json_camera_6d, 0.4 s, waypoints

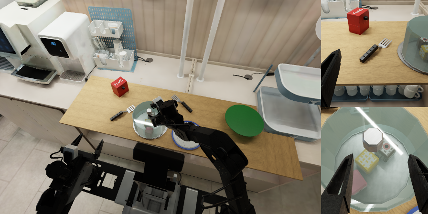R -28 31 837, -49 -23 84, 81 -48 34, 55. L -296 137 716, 26 -76 59, 96 22 -14, 91. Camera 904, 0 -58 -82
{"right": {"position": [-0.028, 0.031, 0.837], "rotation": [-0.321, -0.849, -0.420, 0.809, -0.476, 0.344], "gripper": 0.055}, "left": {"position": [-0.296, 0.137, 0.716], "rotation": [0.022, -0.609, -0.793, 0.965, 0.221, -0.143], "gripper": 0.091}}

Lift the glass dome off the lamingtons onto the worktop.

{"right": {"position": [-0.059, 0.025, 0.874], "rotation": [-0.328, -0.844, -0.424, 0.801, -0.486, 0.349], "gripper": 0.055}, "left": {"position": [-0.296, 0.137, 0.716], "rotation": [0.022, -0.609, -0.793, 0.965, 0.221, -0.143], "gripper": 0.091}}
